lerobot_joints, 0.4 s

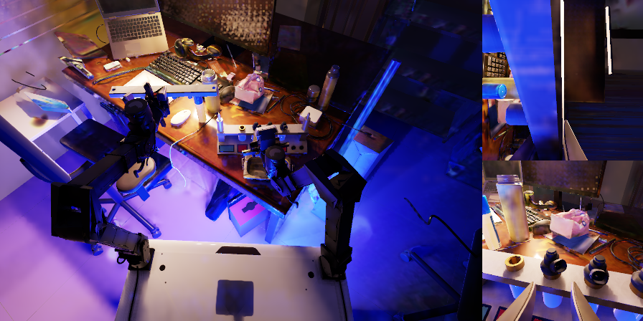R joints 34 108 42 63 20 0, 435 -71 109, 96 26 -9, 26 -97 2, 35. L joints -8 80 55 27 0 -89, 460 249 285, 99 -10 -1, 1 1 100, 17. Camera -177 -36 839, 56 3 -83, 5 -100 -1
{"right_j1.pos": 34.1, "right_j2.pos": 107.7, "right_j3.pos": 41.6, "right_j4.pos": 63.2, "right_j5.pos": 20.4, "right_j6.pos": 0.2, "right_grip.pos": 40, "left_j1.pos": -7.6, "left_j2.pos": 80.1, "left_j3.pos": 54.7, "left_j4.pos": 26.6, "left_j5.pos": -0.4, "left_j6.pos": -89.3, "left_grip.pos": 19}

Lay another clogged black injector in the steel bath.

{"right_j1.pos": 34.0, "right_j2.pos": 107.4, "right_j3.pos": 41.9, "right_j4.pos": 63.8, "right_j5.pos": 19.6, "right_j6.pos": 0.2, "right_grip.pos": 40, "left_j1.pos": -7.6, "left_j2.pos": 80.1, "left_j3.pos": 54.7, "left_j4.pos": 26.6, "left_j5.pos": -0.4, "left_j6.pos": -89.3, "left_grip.pos": 0}
